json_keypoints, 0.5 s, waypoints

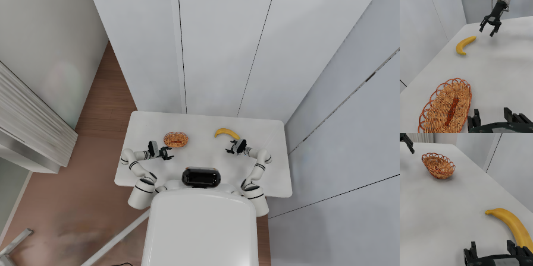R 444 -198 81, 48 53 -70, 85 -48 23, 60. L 365 212 86, 39 -67 -63, -92 -35 -18, 50. Camera -186 -1 1468, 46 1 -89, 6 -100 2
{"right": {"points": [386.3, -260.9, 164.8, 410.3, -178.5, 71.9, 478.2, -216.7, 90.1]}, "left": {"points": [318.4, 292.5, 161.9, 332.7, 199.4, 79.9, 396.6, 224.0, 92.6]}}

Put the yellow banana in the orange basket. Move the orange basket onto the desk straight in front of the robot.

{"right": {"points": [468.3, -247.0, 167.7, 512.1, -205.3, 56.6, 567.2, -253.5, 89.0]}, "left": {"points": [363.2, 266.9, 174.1, 380.4, 207.8, 66.3, 438.6, 213.0, 91.4]}}
